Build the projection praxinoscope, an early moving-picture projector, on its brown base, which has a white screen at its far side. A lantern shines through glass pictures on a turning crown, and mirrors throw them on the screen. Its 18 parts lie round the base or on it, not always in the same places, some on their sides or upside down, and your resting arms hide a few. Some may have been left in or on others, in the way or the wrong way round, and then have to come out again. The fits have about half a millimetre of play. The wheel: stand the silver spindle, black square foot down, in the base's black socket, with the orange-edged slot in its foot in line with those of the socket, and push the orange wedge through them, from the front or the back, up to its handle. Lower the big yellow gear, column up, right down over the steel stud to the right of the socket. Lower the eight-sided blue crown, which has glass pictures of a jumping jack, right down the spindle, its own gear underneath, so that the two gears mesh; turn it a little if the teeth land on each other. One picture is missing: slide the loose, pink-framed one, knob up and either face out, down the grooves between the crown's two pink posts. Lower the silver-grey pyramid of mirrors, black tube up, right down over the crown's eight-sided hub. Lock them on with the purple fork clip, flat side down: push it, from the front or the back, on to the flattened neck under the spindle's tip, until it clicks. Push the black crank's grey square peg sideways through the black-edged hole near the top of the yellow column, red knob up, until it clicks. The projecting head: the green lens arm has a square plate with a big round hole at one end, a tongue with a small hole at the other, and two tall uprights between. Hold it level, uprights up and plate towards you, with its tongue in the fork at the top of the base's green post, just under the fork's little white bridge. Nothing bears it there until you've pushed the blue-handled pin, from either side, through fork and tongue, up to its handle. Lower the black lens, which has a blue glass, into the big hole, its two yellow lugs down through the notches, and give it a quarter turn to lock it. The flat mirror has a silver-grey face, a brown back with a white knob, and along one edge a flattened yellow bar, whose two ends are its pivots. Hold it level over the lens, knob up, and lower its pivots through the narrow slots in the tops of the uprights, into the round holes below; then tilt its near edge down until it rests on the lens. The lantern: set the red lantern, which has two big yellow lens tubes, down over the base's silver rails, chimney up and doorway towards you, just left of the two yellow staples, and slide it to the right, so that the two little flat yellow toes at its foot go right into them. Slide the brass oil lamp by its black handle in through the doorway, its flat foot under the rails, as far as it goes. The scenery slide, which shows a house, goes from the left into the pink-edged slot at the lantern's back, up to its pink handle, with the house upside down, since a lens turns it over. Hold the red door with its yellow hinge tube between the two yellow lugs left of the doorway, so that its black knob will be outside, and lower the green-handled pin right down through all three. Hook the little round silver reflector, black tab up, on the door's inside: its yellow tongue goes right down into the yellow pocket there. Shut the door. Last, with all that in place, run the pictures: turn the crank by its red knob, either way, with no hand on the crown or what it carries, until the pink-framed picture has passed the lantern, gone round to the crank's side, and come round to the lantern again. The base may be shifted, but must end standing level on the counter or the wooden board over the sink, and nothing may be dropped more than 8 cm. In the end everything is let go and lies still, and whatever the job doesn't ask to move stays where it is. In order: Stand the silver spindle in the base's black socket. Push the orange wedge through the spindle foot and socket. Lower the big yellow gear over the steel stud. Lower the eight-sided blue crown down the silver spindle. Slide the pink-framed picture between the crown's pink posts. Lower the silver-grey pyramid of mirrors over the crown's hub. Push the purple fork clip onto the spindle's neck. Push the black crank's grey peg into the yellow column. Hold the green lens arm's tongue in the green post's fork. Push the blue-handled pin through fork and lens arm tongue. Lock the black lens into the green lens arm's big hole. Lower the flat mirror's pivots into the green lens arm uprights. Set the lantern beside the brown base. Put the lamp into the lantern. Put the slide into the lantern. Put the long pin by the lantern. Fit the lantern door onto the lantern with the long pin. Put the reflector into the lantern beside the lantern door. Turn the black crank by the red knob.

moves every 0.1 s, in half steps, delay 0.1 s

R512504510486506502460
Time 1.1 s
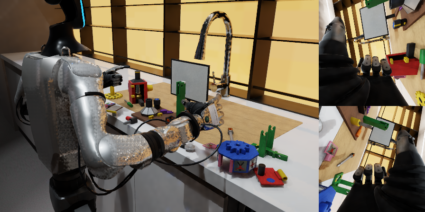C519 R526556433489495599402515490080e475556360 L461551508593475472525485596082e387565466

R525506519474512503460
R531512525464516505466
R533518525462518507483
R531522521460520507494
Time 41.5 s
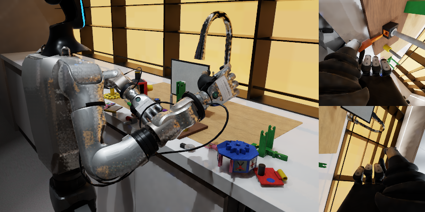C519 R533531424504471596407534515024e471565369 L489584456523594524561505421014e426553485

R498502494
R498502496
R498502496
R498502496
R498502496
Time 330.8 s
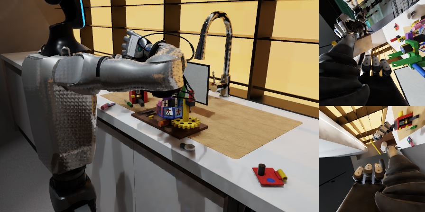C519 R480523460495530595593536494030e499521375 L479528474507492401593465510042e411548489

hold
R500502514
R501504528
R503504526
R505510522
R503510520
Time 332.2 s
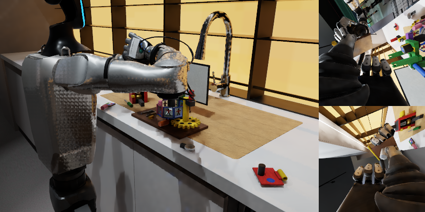C519 R480525469494530595593537494030e502524383 L479528474507492401593465510042e411548489

R500500504
hold
R498500500498500498472
R498500500498500498472
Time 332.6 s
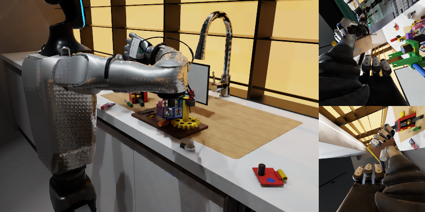C519 R480526469494530595593536494015e502524384 L479528474507492401593465510042e411548489

R498500500498502498488
R498500500500500500488
R498500500500500500488
hold
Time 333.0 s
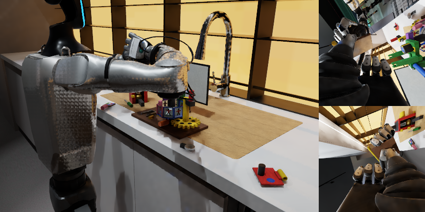C519 R480525469495530595593536494015e502524384 L479528474507492401593465510042e411548489

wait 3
L500500500500500500517
L500498500500500500517
L500498504500500500514
L498498510500500500505
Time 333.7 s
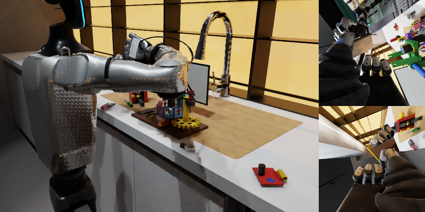C519 R480526470496531595593536493015e502524384 L479528474507492401593465510050e411548489

L497500520
L497500524
L499498520
L497498516
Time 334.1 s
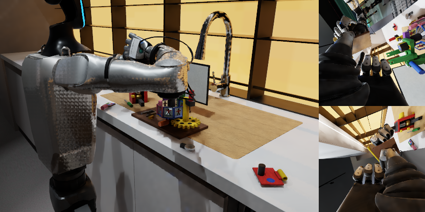C519 R480526470495531595593536493015e502524384 L479528477507492401594466510052e412548489

L497498516
L497498516
L497498518
L497498518
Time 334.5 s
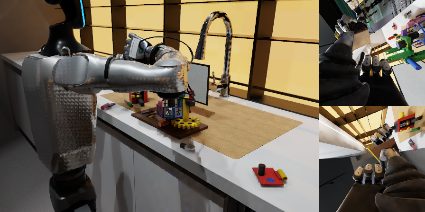C519 R480526469495531595593536493015e502524384 L478529480507492401594466510052e413548489

L498498512
L498498506
hold
hold
